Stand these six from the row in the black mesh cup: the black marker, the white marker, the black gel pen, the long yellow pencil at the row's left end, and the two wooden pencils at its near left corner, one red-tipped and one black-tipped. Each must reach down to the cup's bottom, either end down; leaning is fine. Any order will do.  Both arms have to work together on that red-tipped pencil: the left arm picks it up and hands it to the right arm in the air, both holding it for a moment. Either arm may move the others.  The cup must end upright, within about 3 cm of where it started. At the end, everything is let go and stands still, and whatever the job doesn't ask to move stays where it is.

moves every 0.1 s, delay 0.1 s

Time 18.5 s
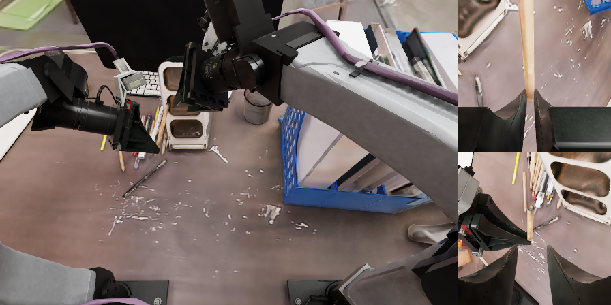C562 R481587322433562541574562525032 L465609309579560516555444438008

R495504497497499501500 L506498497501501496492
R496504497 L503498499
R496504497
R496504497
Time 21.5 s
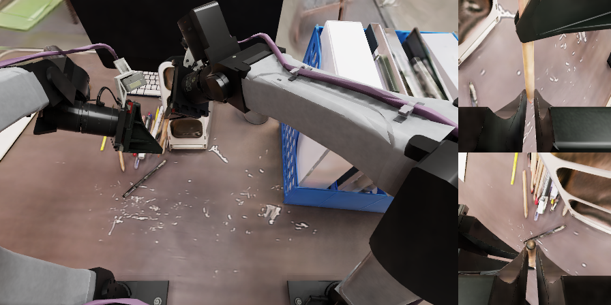C562 R471597324432564537573564524007 L467608309581556517552443436008

R500494503
R500494503
R500494503
R500494503
R500494503
R500495503
R500495502
R500495502
R500495502
R501495502 L501501499
R501495502 L501501499
R501495502 L501501499
R501495502 L501501498
R501495502 L501501498
R501496501 L501501498
R501496501 L501501498
R501496501 L501502498
R501496501 L501502498
R501496501 L501502498498501500517
R501496501 L501502498498501500517
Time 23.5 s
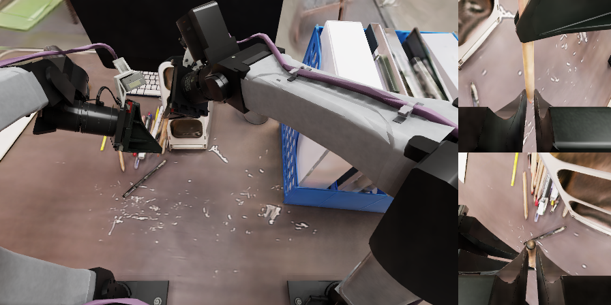C562 R470597325432563538573564525007 L467608309581556517553444436009

R501497500 L501502499498500500513
R506512491495498497493 L501501503
R505521488493496495493 L489495502
R503521488494496496493 L477490501499498501500
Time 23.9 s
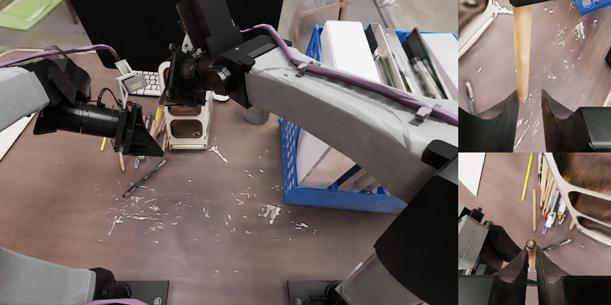C562 R470591328431558544571565525007 L467608307581557514552442437024

R509516495497501493493 L465491509497495506500
R517513501499507489493 L457493519498493511500
R532507510502517483493 L455504526492489518500
R542497519507525478493 L454514528485484523500
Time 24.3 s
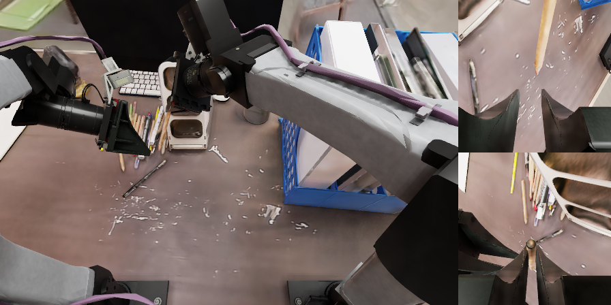C562 R474595327438566543577561519007 L459606307578561513557439445024

R554484527513533474493 L452522532479477528500
R561472533517538471493 L450526534476471531500
R568468533519541469493 L448527536477465533500
R570469531520542468493 L446527535478462534500
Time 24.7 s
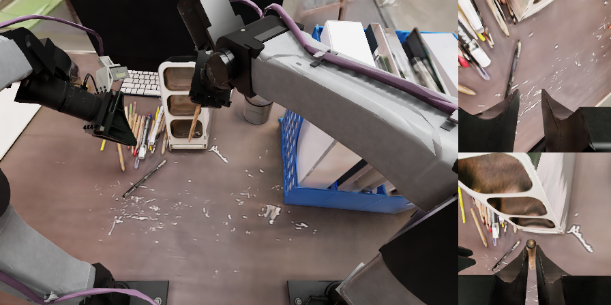C562 R491594333475575561594534495007 L447613317557581511580448470024

R568473526519539470493 L448525534481460534500
R565478524518537471493 L448523534484459535500
R551487519514530476493 L452522531489462533500
R539494514511523480493 L456521529493466530500
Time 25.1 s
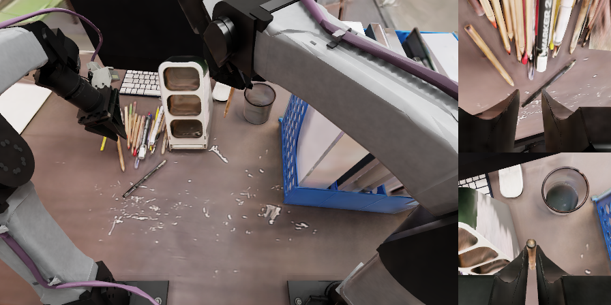C562 R511584340521564574593510464007 L433622326525597507596474510024

R522499509507514486493 L466521521497474523500
R511500505504508491493 L474520517499481518500
R504502503502505494493 L482512511500488512500
R501505502500503496493 L487506506500493508500
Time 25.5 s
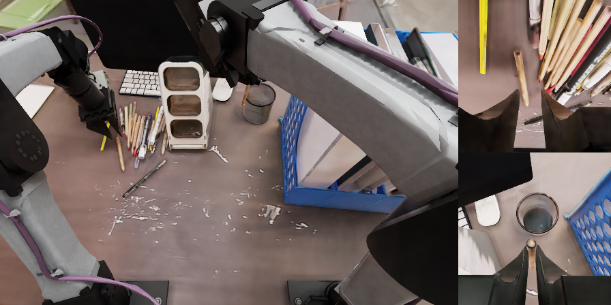C562 R518582343539554575588503452007 L426630331505600505594494533024

R499507502500502497493 L490502505501495506500
R498508502499501497493 L491501506501497505500
R498507501499501497493 L492501505501497504500
R498504501 L493501505501498504500
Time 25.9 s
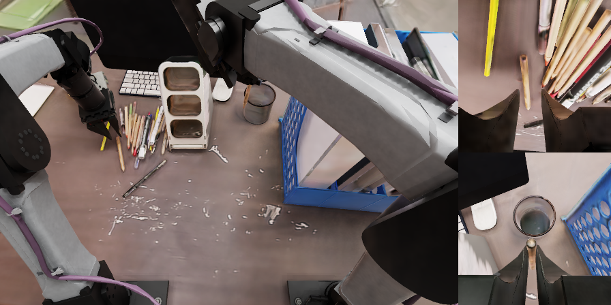C562 R519583343542553574587501450007 L425631332501600504593497536024

L494501505501498503500
L495500504
L497499504
L498498504
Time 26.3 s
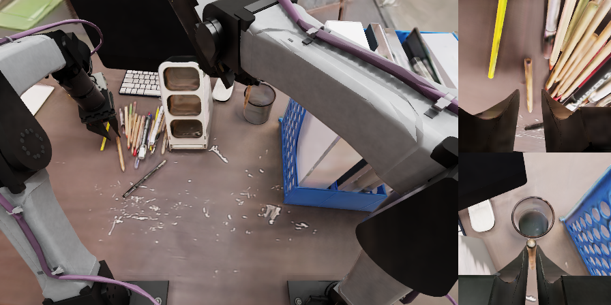C562 R519583344543553573586500449007 L424631332499600504593500537024

L498497503
L499498501
hold
hold
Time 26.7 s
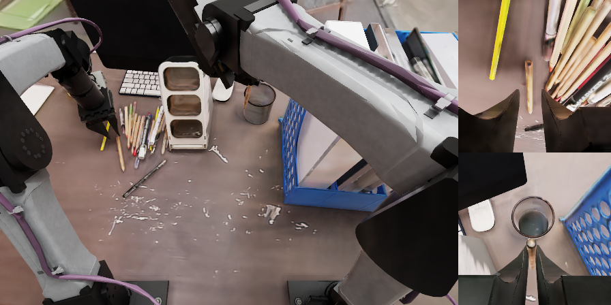C562 R519583343543553573586500450007 L423631333498600505593500538024

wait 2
R504500511500500498493 L498505498
R509500522501500495493 L497511495
R517505537500499492493 L498517493
R528508547499500490493 L501522487496501499500
R534521542496500489493 L501521488496501499500
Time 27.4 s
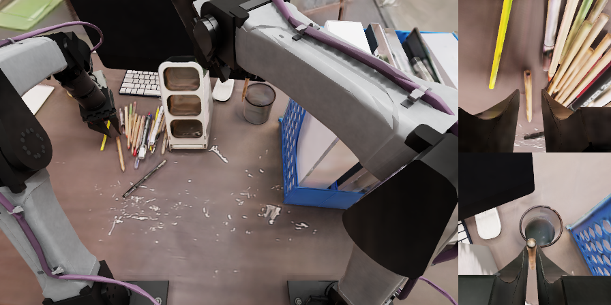C562 R519583351543550575587500450007 L423633335497600509593499538024

R532531531494499490493 L501522487496501499500
R521537517494498493493 L501521487495500499500
R515544507494498495493 L501520486495500499500
R507548500494497496493 L501516487495501499500
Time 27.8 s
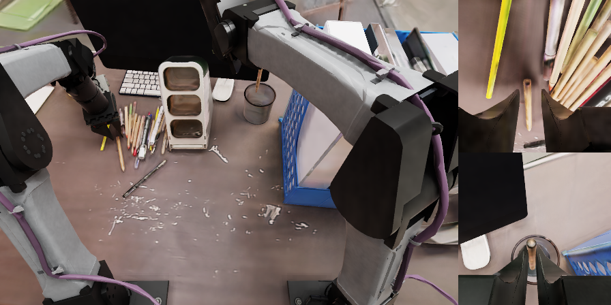C562 R527590362548546575586494449007 L423637335497599510593499538024

R503549496494497497493 L501513486495501499500
R503548495494498498493 L501511487495500499500
R503547494495498499493 L501511487495500499500
R502545494496498499493 L501511487495501499500
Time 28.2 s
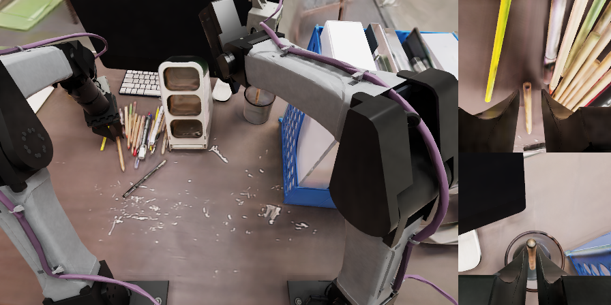C562 R527601362548546575586492449007 L423638335497599510593499538024

R502543493496498499493 L501510487495501499500
R501529496497498500493 L500509489496500499500
R501516498 L500505493
R501508499 L499504494
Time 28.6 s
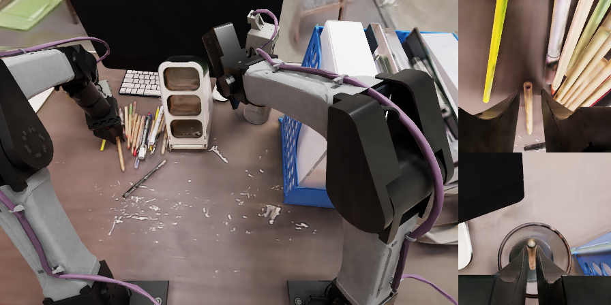C562 R528610361548546574586492449007 L423639333497600507593500537024

R501507500 L499504495
R501507500 L499504495
R500507500 L499504495
R500507500 L499504495
R500507500 L499504495
R500507499 L499504495
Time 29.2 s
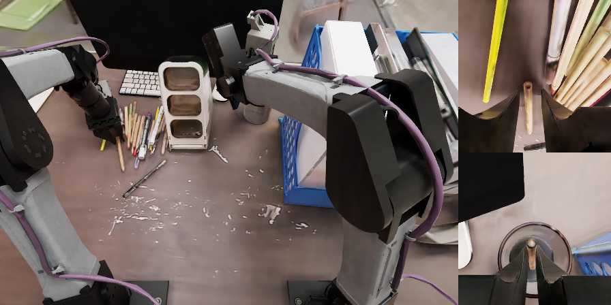C562 R527610361548547574586492450007 L423639333498600507593499538024

R500506499 L499504495
R501505499 L499504495
R502505498 L499504495
R502504498 L500504495
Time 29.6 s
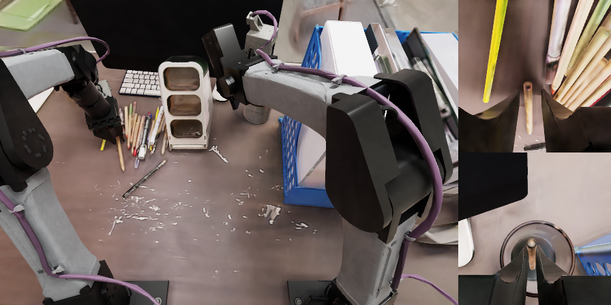C562 R527611361546548575587492451007 L423639333498600507593499538024

R502502499 L500504495
L499504495
L499504495
L499504495
R501500500501500500514 L499504495498500500476
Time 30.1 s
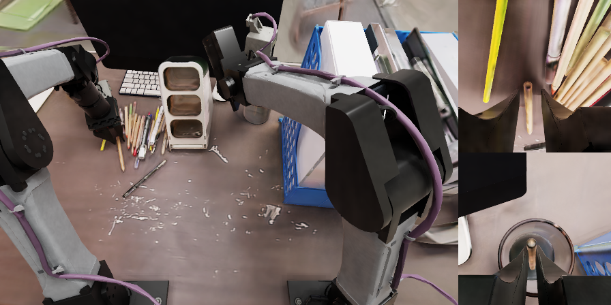C562 R527612361546548574587491452007 L423639333498600507593499538024

R501500500501500500514 L500504495498500500476
R501499499500500500511 L499504496498500500490
R501497500 L499504496498500500493
R501497501 L499503496498500500493
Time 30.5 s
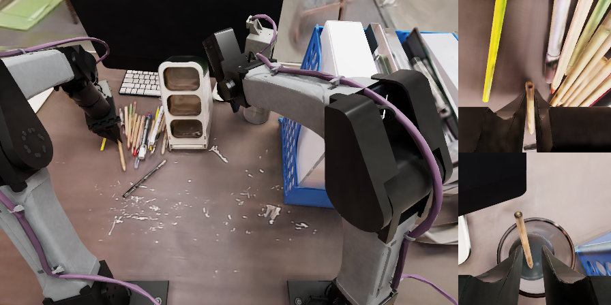C562 R527613360546548575587491452020 L423639333498600507593499538008

R501497501 L499503496498500500493
R500497501 L499500496
R501497501 L499496496
R500497501 L499486497
R500497501 L499477498
R500497501 L499468506
